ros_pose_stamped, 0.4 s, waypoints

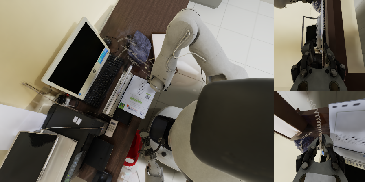R 315 -294 53, 25 -37 -90, 25 92 -31, 8. L 224 79 39, 62 -78 0, 1 0 -100, 26. Camera 275 53 960, 10 -23 -97, -92 -39 0
right_pose: {position: {x: 0.3147, y: -0.2938, z: 0.0530}, orientation: {x: 0.105, y: 0.968, z: -0.174, w: 0.148}}
right_gripper: {position: 0.0078}
left_pose: {position: {x: 0.2236, y: 0.0791, z: 0.0386}, orientation: {x: -0.230, y: 0.668, z: -0.667, w: 0.234}}
left_gripper: {position: 0.0262}

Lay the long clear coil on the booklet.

right_pose: {position: {x: 0.3150, y: -0.2893, z: 0.0590}, orientation: {x: 0.119, y: 0.967, z: -0.172, w: 0.142}}
right_gripper: {position: 0.0000}
left_pose: {position: {x: 0.2238, y: 0.0787, z: 0.0391}, orientation: {x: -0.228, y: 0.672, z: -0.664, w: 0.235}}
left_gripper: {position: 0.0267}
